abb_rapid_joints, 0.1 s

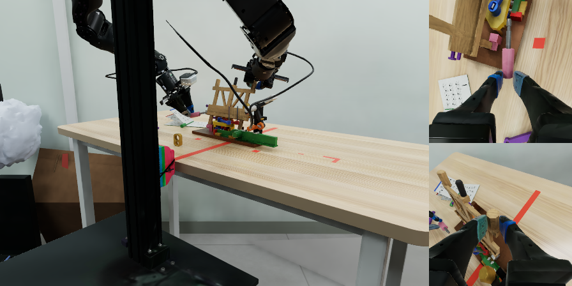R joints 34 26 -46 67 52 16 -22, 422 -35 170, 61 64 -47, 61 -76 -23, 15. L joints -38 -47 68 68 -12 -35 3, 333 158 73, 34 -46 -82, -94 -18 -29, 14. Camera -400 -547 230, 75 61 -25, 63 -77 0
T_ROB_R: MoveAbsJ [34.3,26.0,-45.8,67.2,52.4,16.3,-21.6], vmax, fine, tool0;
T_ROB_R: g_MoveTo 14.9;
T_ROB_L: MoveAbsJ [-38.1,-47.1,68.1,67.7,-11.8,-34.6,2.6], vmax, fine, tool0;
T_ROB_L: g_MoveTo 14.3;

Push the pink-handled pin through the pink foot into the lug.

T_ROB_R: g_MoveTo 0.0;
T_ROB_L: MoveAbsJ [-40.6,-46.8,70.5,60.2,-3.3,-33.6,-5.3], vmax, fine, tool0;
T_ROB_L: g_MoveTo 0.0;
